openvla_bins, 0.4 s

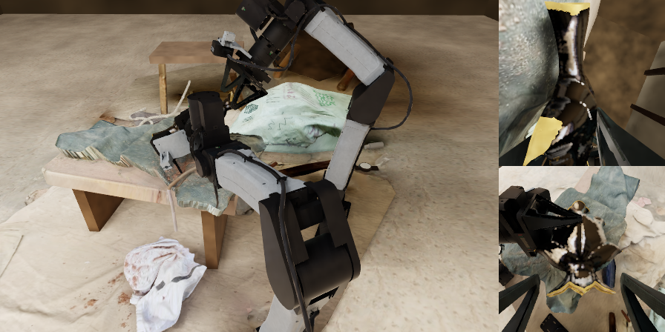R -43 -164 809, -63 73 27, -29 -54 79, 97. L -131 -105 802, -34 -41 85, -39 -76 -52, 34. Camera 704, -1 -83 -56

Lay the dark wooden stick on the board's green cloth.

170 115 136 159 108 156 202 117 125 101 116 116 131 25
